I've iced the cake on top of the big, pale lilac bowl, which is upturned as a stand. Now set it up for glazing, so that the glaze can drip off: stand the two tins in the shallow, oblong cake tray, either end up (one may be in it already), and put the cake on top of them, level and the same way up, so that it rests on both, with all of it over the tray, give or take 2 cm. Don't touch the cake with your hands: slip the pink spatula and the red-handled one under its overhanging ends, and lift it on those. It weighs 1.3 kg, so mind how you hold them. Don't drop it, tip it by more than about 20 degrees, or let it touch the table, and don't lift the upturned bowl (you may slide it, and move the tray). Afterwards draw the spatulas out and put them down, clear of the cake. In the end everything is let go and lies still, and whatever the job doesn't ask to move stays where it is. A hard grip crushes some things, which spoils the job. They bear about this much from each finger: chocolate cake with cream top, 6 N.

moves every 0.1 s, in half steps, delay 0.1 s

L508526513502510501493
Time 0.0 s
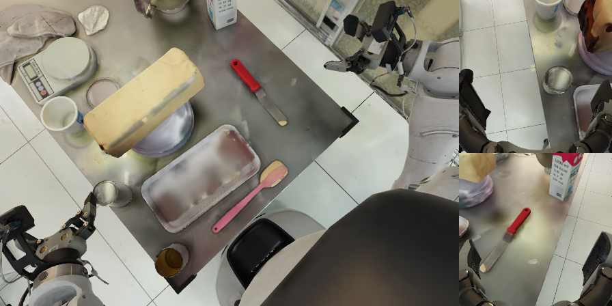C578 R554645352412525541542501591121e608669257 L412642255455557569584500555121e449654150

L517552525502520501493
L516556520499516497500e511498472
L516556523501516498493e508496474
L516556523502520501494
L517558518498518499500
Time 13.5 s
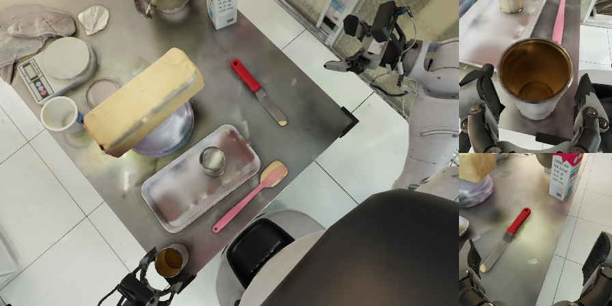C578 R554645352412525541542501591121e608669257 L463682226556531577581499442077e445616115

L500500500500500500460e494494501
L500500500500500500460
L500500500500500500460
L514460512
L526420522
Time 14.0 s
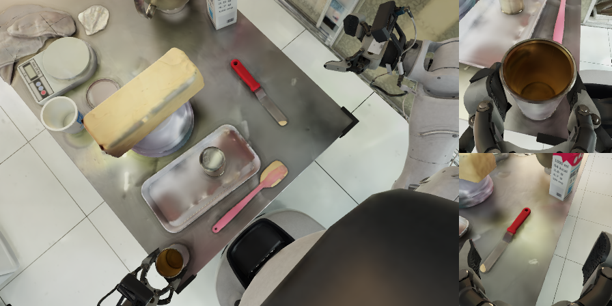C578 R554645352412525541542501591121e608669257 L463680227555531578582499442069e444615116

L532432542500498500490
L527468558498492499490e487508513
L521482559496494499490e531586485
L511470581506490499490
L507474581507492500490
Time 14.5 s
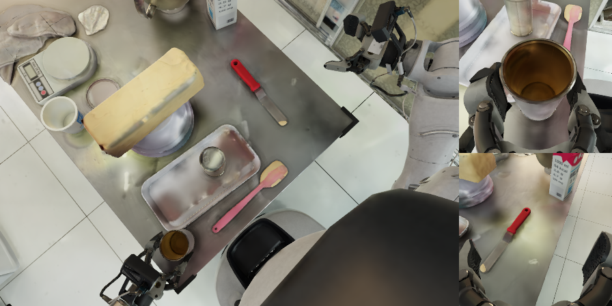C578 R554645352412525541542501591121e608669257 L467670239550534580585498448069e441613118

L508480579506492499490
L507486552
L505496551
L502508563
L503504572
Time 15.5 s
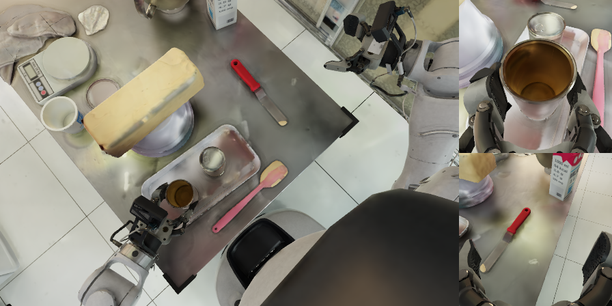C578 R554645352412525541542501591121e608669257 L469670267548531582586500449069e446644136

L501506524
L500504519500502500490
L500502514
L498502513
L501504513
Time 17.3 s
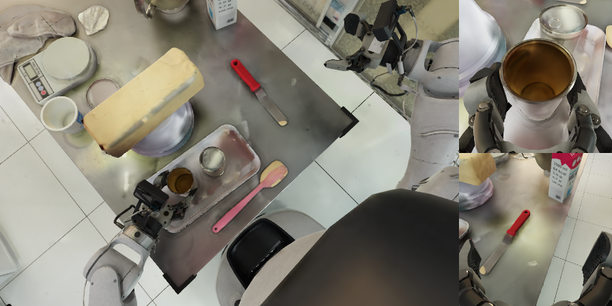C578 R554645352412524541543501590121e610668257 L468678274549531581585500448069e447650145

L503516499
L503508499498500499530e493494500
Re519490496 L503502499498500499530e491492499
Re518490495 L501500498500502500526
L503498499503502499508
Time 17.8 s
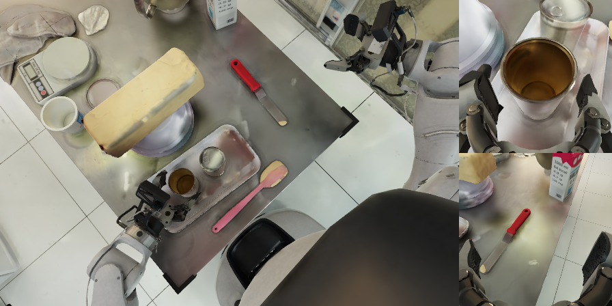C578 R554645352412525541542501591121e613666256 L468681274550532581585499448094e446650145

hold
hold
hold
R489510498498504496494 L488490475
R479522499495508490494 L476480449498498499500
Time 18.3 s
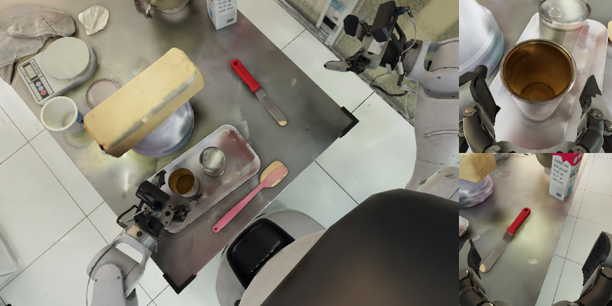C578 R554646352413526541543501590120e614666256 L468680274550531581585499447098e446649144

R479516496497504493500 L476484456
R477516495497504493494e503498495 L486488462495494492500
R473524497495508490495e504498493 L487484458495490482500
R469530492493506486492 L488488456492484476493
R468528494493506488494 L492492461490482472493
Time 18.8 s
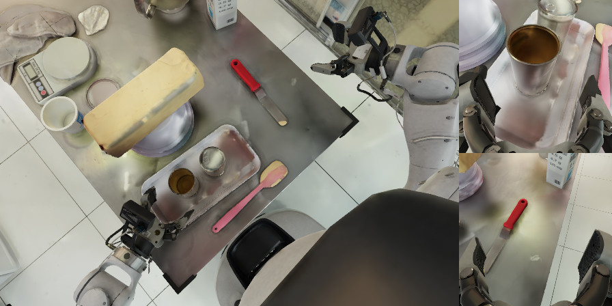C578 R548652352419536546549501587110e613666254 L463676263548529583588490453097e445641134

R468528494493508488491 L497494460488482471491
R467526495493508488494 L495494461488482471495
R467526495493508488492 L496494462491482470493
R467526495493508488494 L496494462492482468495
R467526493492506490491 L498494463492484468492
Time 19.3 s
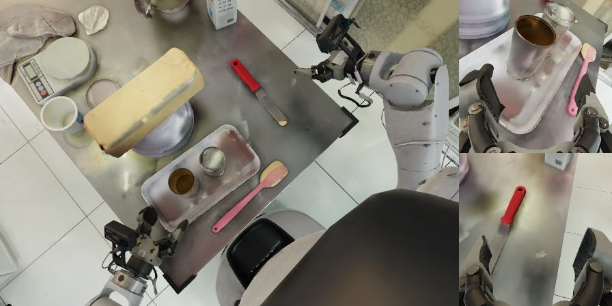C578 R542661352428549549557500582098e610668255 L461674254541525588587461471086e445632124

R466524494492506490494e505496515 L496494462492484468494
R467526495492508490492e508494520 L496494462492484468492
R468526494493506488494 L496494462492484468495
R468528494492506487491 L499496461492484468493
R466524497492506487494 L502498461494484470495
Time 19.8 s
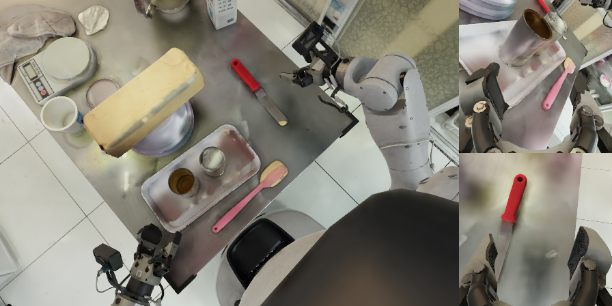C578 R535669351438560550563501577085e609668258 L459671245533519592575435487075e444619118

R466524497492508490492e501494534 L506500458495486468492
R466526497492508490494e508490536 L509502458496486466494
R469530496492506487491 L512508456496486466493
R469528496490506489494 L516510453496486466500
R468526498489508491492 L520514451499486466494
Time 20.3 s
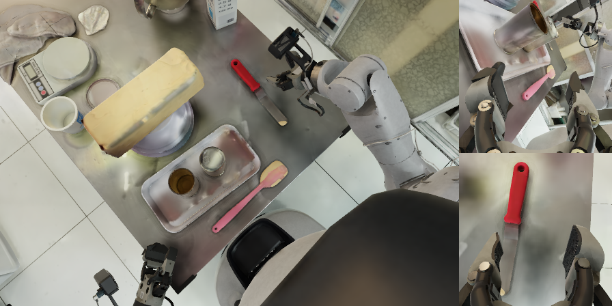C578 R528677350449570549570500572072e608667266 L460671235524513596553415498065e441607117

R468526498491508492494e494488546 L524516449499486466500
R466526497492506490491e498484551 L522520448500486464494e506502494
R471528497492506487494 L525520447501486465500
R471524500489506491492 L522520452502486468494
R474518500492506495494e488488540 L522516459501490472500
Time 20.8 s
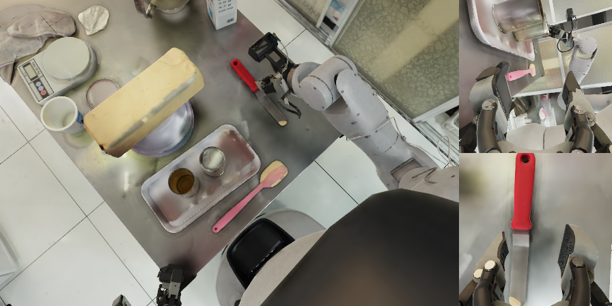C578 R521685349460579546575500566060e604666276 L466674222515505599525403501057e441605117

R478514500494506494500e498482539 L515514467500492478500
R489508502 L508510481500496488500
R491504503499500497495 L505508484501496491500
R492506502497502498495e505484525 L508506484502496489500
R491508499e509480530 L508506484500496488500
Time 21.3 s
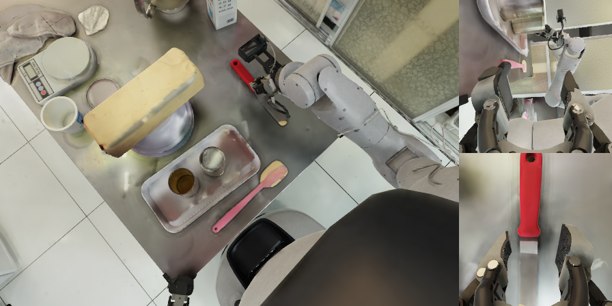C578 R517688349464583543577500563053e602663282 L469676216511502599510401501054e445608114

R495504504499502497500 L506506487501496491500
R494506501 L506506487501496491500
R492504502498502499500e505482525 L506506487501498491500
R491506499497502498500e508476532 L506504487500498493500
R497502505 L505504489502498494500
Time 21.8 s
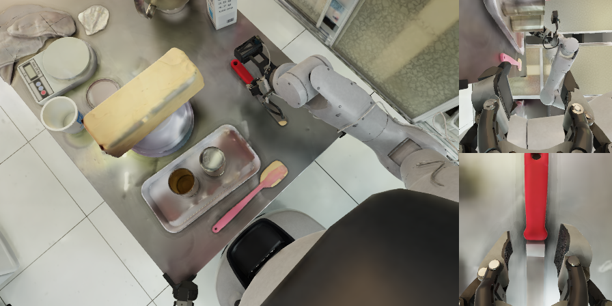C578 R515690348466585541579501562051e603660287 L470677213508500600502400500054e447610112

R498500503 L504502493
L501504498
hold
hold
hold
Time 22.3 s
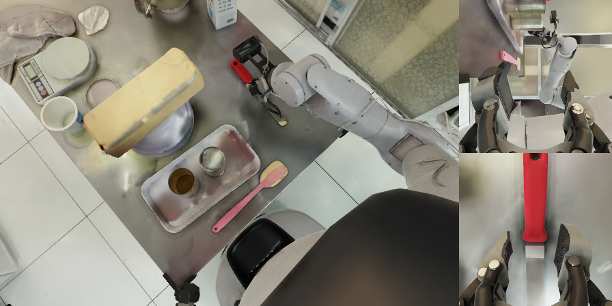C578 R515691349467585542579500562051e604658289 L471678212507499600499400499054e448611112

hold
R500504500
R501508498
R503512495
R503514495498502499500e517482514
R503514495e521476519
R506512502
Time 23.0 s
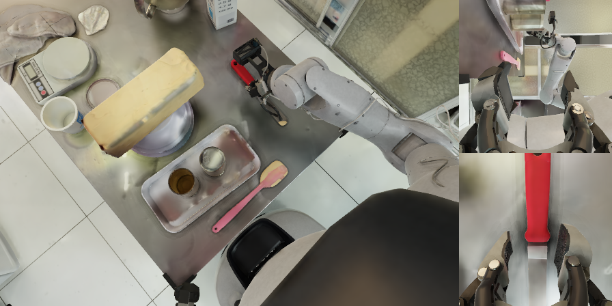C578 R515693348467585541579501561051e605657290 L471678212507499600499400499054e448611112

R504512501
R503514499
R501514498e511488509
R499514497e511486512
R503512502
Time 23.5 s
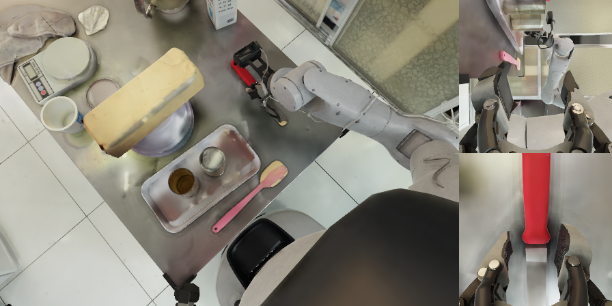C578 R515696348468585541579501561051e607655291 L471678212507499600499400499054e448611112

R502512501
R501512498
R501512498
R499510497e506492506
R499510497e506490509
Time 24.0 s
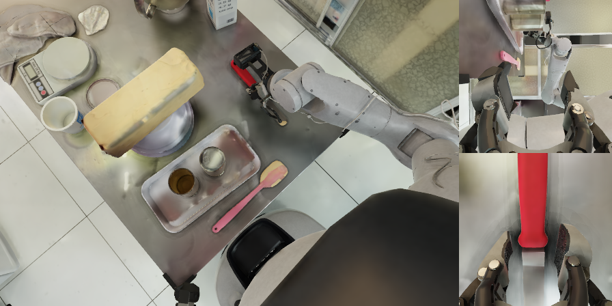C578 R515698348468585542580500561051e608654292 L471678212507499600499400499054e448611112

R503510499
R500500500
R500500500500500500500
hold
hold
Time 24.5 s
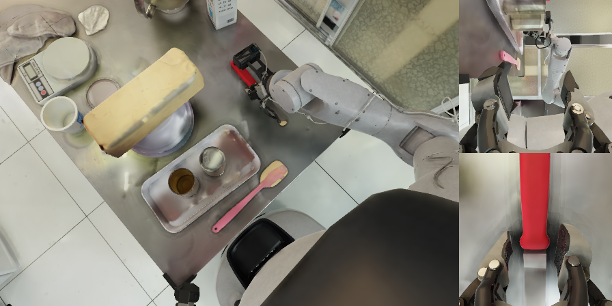C578 R515698348467585542579500561051e609653293 L471678212507499600499400499054e448611112

hold
R501500498
R501498498500500500460
R500500500500500500460
R500500500500500500462
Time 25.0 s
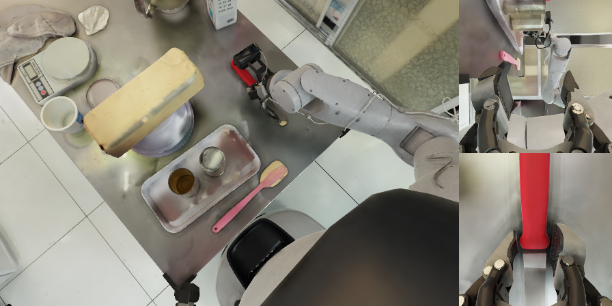C578 R515698348467584542579500561035e609653293 L471678212507499600499400499054e448611112

R500500500500500500469
R500500500500500500468
R500500500500500500469
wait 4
R514458483493494496490
R529416464487490494490
R523388458492486495490
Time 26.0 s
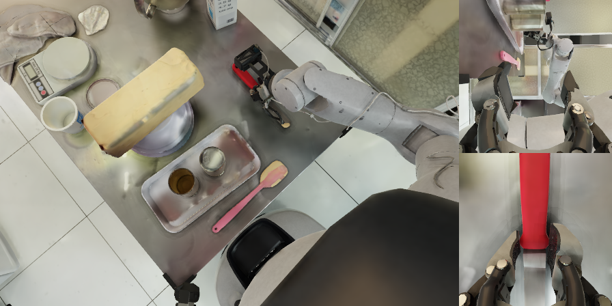C578 R517694344468588537578502563032e610650295 L471678212507499600499400499054e448611112

R516390450493484493490e522430548
R500400438493478493490e512418555
R493406433495476492490
R485428435497478493490
R482446447501480496490e489424543
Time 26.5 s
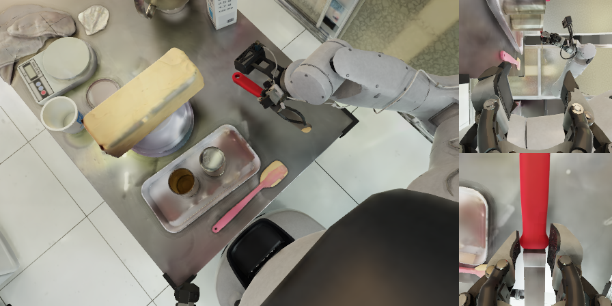C578 R518671327469593521566505575032e613634306 L471678212507499600499400499054e448611112

R479456448501480496490
R485468471502488497490
R480474465501486498490
R473476449498482499490
R467472438498478499490
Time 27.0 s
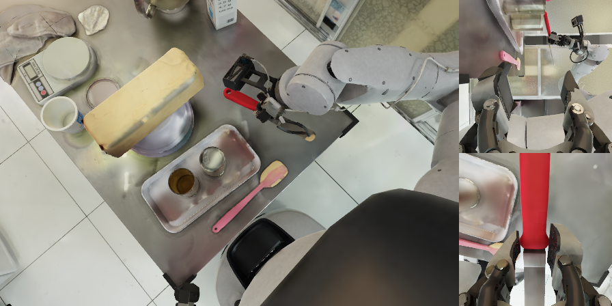C578 R514664315470594515555504584032e609622313 L471678212507499600499400499054e448611112

R477478459500486500490
R474484459502484501490
R468488446499480502490
R463488433497476501490
R475490455499484502490
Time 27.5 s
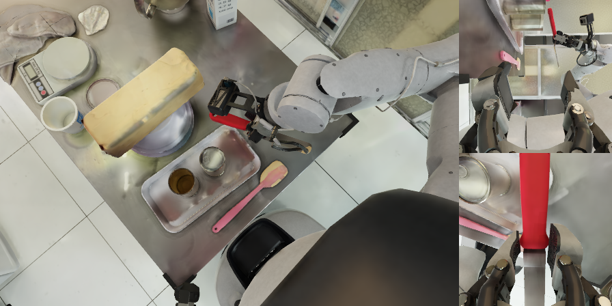C578 R507660301469595508541506591032e600618318 L471678212507499600499400499054e448611112

R472494455501484503490
R467498445499480502490e455486514
R462500430499474502490e445482514
R474498459502482501490
R474502456501482503490
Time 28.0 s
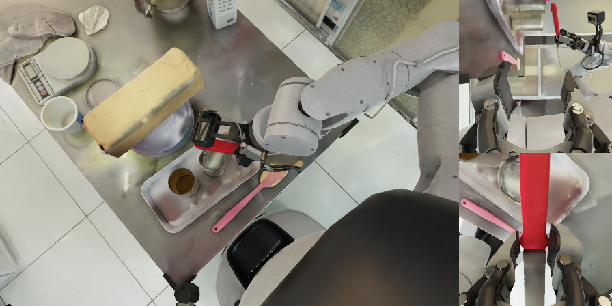C578 R500660288467594501525507597032e590616321 L471678212507499600499400499054e448611112

R467506445498478503490
R463510433498474503490e448488507
R475508455498484503490e467476507
R477508461502482504490
R471512450501476506490
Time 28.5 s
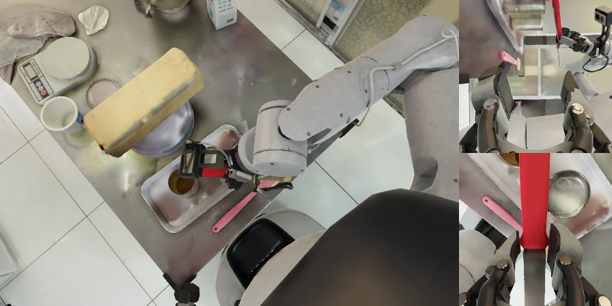C578 R493662275465594494508509599032e580614322 L471678212507499600499400499054e448611112

R466516435498472506490
R467520433500472507490e452500497
R469522434500472507490e453498495
R475520443500474507490
R475522443501474510490
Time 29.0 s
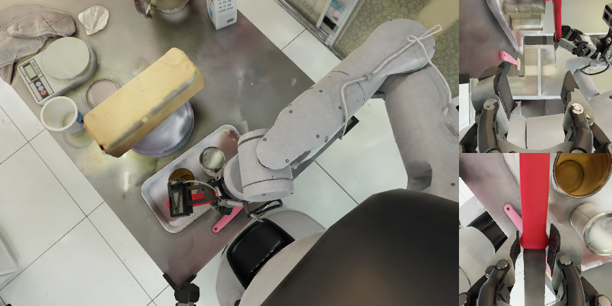C578 R485666260462591485484509598032e569616321 L471678212507499600499400499054e448611112

R476530439501470510490
R482526447500476507490
R484526451500478507490
R483526453502476508490
R486526455502478508490
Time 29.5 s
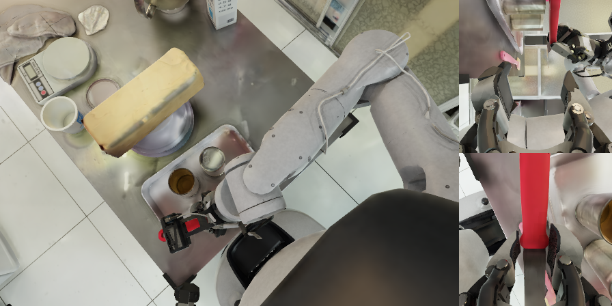C578 R479672247458588477462506592032e561620318 L471678212507499600499400499054e448611112

R493516471501486506490
R495514478501488503490
R493512478501488506490
R494514480501488506490
R497512483502490504490
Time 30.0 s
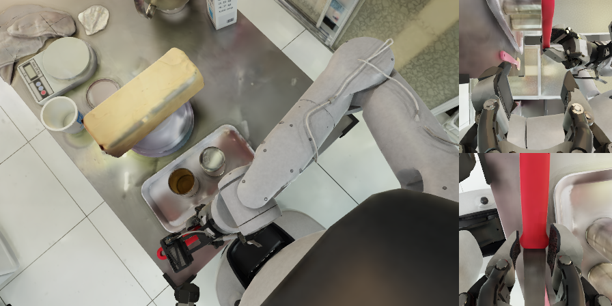C578 R477676240457586472450503586032e557622316 L471678212507499600499400499054e448611112

R496510488501492503490
R497508486501492503490
R498508489501494503490
R496506488501494503490
R497506491501494503490
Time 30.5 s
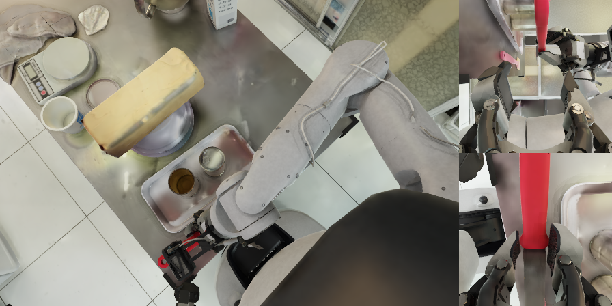C578 R476678237457585470444501583032e556623316 L471678212507499600499400499054e448611112

R497504493
R499502497
hold
hold
L495498530
L491496558
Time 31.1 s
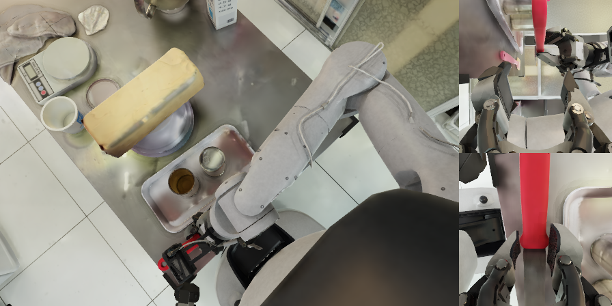C578 R476679236457585469442501582032e555623315 L471678213508500600499400500054e448611112

L490490551
L492490549
L491496554
L489490553
L493492529
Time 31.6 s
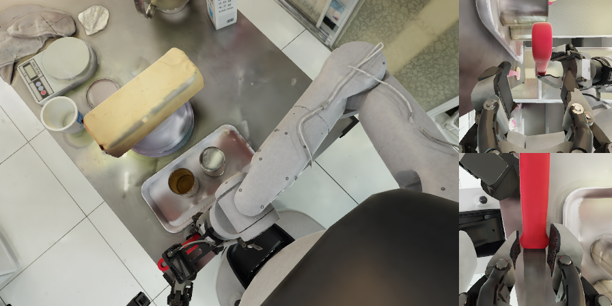C578 R476679236457585469442501582032e555623315 L469678226508500600499400500054e450618112

L496494524
L497498527
L496494528e517522497
L497496522e517518497
L495496518
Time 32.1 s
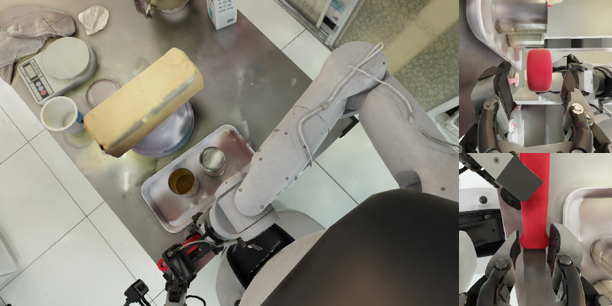C578 R476679236457585469442501582032e555623315 L468677232508500600500400500054e452622112

L498498511
L496498509
L498500511
L497498512
L497500512
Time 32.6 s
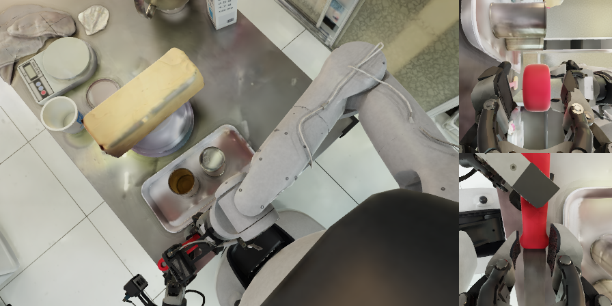C578 R476679236457585469442501582032e555623315 L467677235508499600500400499054e453625113

L498500511
L499500504500500500460
L500500500500500500460
L500500500500500500460
L500500500500500500477
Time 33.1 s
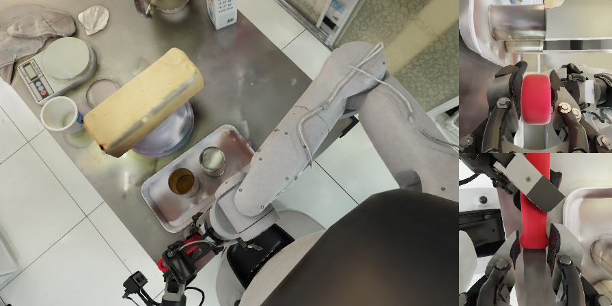C578 R476679236457585469442501582032e555623315 L467677237508499600500400499020e454626113

L500500500498500499482
L500500500500500500482
L500500500500500500482e508502495
hold
hold
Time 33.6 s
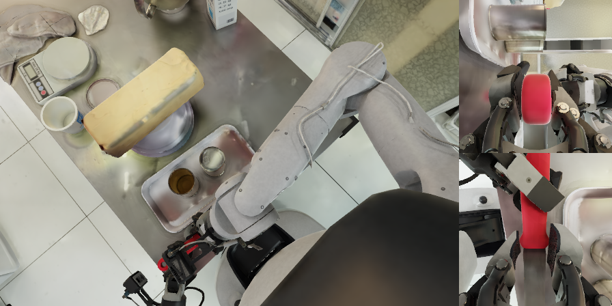C578 R476679236457585469442501582032e555623315 L467677237508499600499400499018e454626113

hold
hold
R500500500500500500519
R500500500500500500519
R500500500500500500517
hold
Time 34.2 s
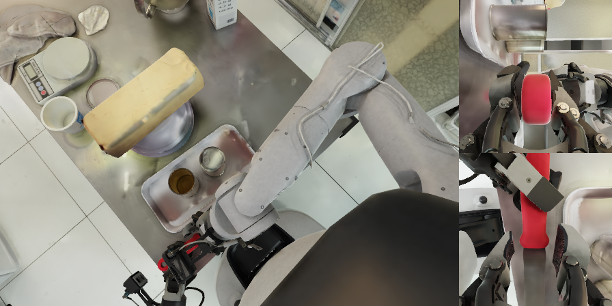C578 R476679236457585469442501582048e556623315 L467677237508499600499400500018e454626113

hold
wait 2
R517490511501500498500 L476498482
R531478522503498495500 L451498465
R536470533505498496500 L437506457
R520478525 L461506472
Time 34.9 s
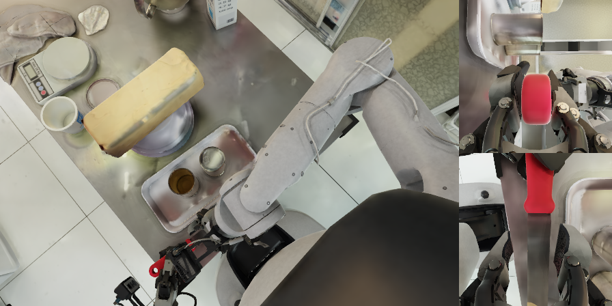C578 R480676238459586469441501581050e558621317 L460676232507498600498400498018e451622113

R521490523504500498500 L461506472
R529496526504498493500 L449500464
R531494530504496493500 L436504458e482462502
R519496522 L461506472e498482496
R521502523505498496500e521504504 L455506480496496502490
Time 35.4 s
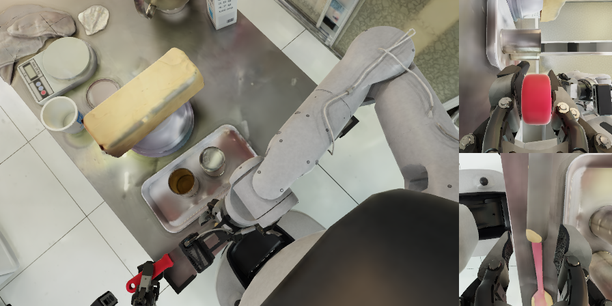C578 R487674243464588471439501579050e565618319 L448676224508499600499400499018e446613114

R529508526507496493500e524502504 L439500484499492502490
R530510524506498494500 L435500486499492502490e501494498
R528512523506498494500 L435500501499486502490e517512489
R531516525504496493500 L429500511499480502490
R527514525504496493500 L431498514500480500490
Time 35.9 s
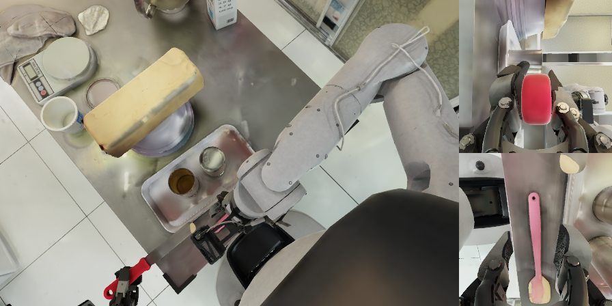C578 R494676249469591474436500577050e570617320 L434676222499500600499400500018e447613113

R522516521506498494500 L433496526502478501490e531544489
R518516516505498496500 L432496534502476501490e543558490
R519518515503498495500 L430490538503474502490
R513512513 L452490526503482502490
R509514508 L457492529502484501490
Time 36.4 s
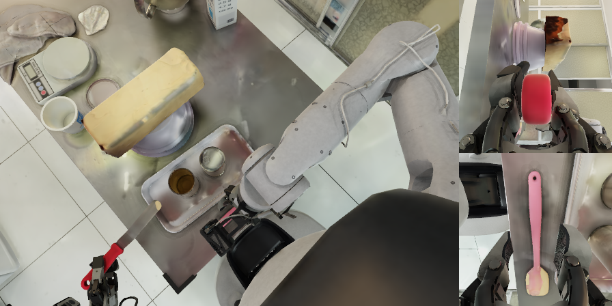C578 R498680253473593476434500575050e574617321 L418676229479500598499400500018e453623112

R507518507501500498500e503494502 L447498537500482500490
R510522507502498497500e502494501 L439490546502478501490e517560521
R506514509 L459492530502486501490e515542514
R503516507 L462488533503488502490
R501520506 L450492544501484503490
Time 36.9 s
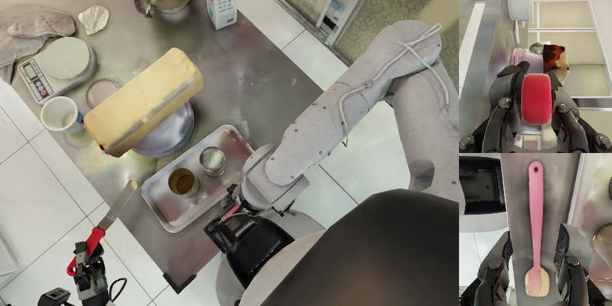C578 R500683254475594477433500574050e575616321 L407675237466500594499400500018e456633116

R503524502 L450488551502482501490
R503518502 L464488536502488501490
R503516502 L472490532502492501490
R502514504 L471496529500492500490
R502514504 L474494529502492501490
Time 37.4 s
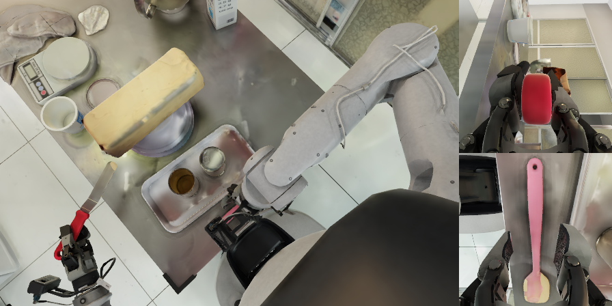C578 R500687254475594477433500574050e575618321 L397674247456500590500400500018e456642123

R501512503 L479494522502492501490
R502510501501502498500 L484496518500494500490
R502508501 L486496515
R502506501 L488496511500496500490
R501506503 L489498510e506516513
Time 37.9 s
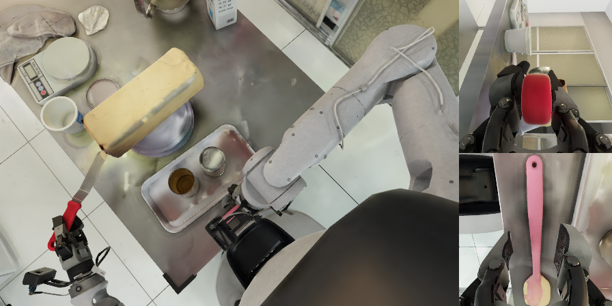C578 R500689254475594478433500575050e575619321 L393673251451500587500400499018e455646128

R501506503 L491498511500496500490e506516513
R502506501 L486496510
R502506501 L487496508502496501490
R502506501 L494500506
R501504503
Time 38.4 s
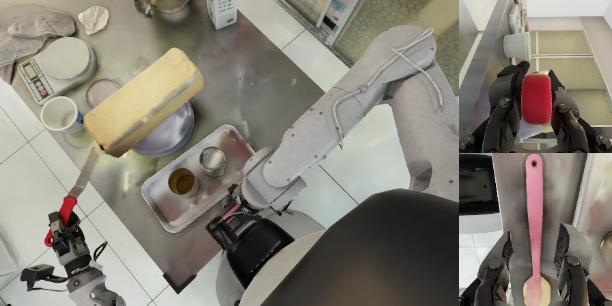C578 R501690254475594478433500575050e575619321 L391673253449499586500400499018e456649130

hold
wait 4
R500506500
R500512500
R501512498
R501512498
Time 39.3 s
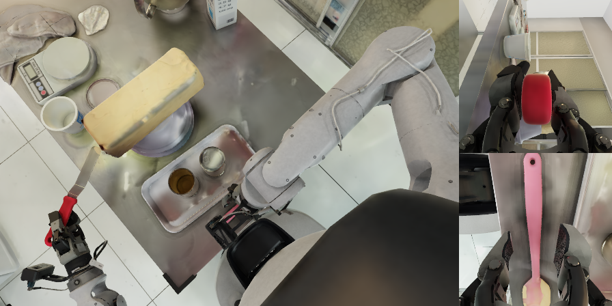C578 R501692255475594478434500575050e575620320 L390673254449499586500400499018e456649131

R499512497
R499512497
R499512497
R501512498
R501512498
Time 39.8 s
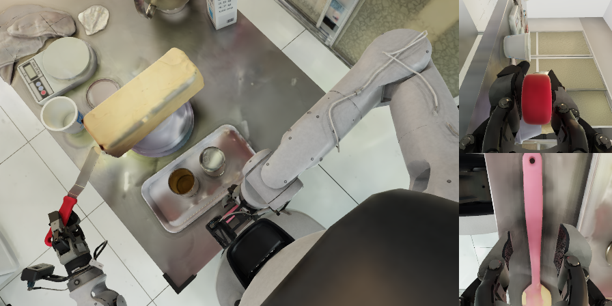C578 R501695255475594478434500575050e575621320 L390673254449499586500400499018e456649131

R501512498
R501514498
R501512498
R499512497
R498512499
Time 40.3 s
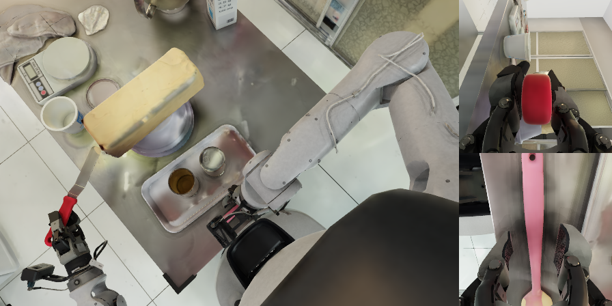C578 R501698255475594478434500575050e575622320 L390673254449499586500400499018e456649131

R501510498
R501508498
R499508497
R498508499
R500500500
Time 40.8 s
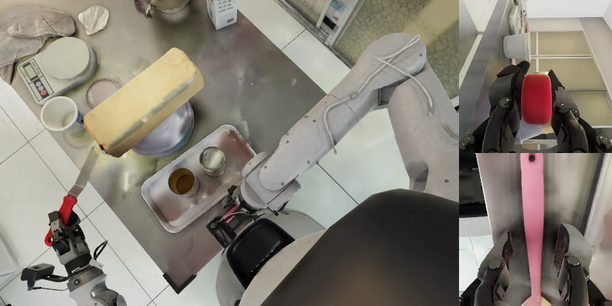C578 R500700254474594478434500575050e575623320 L390673254449499586500400499018e456649131

R500500500
hold
hold
hold
R500498500
R500498500500500500460
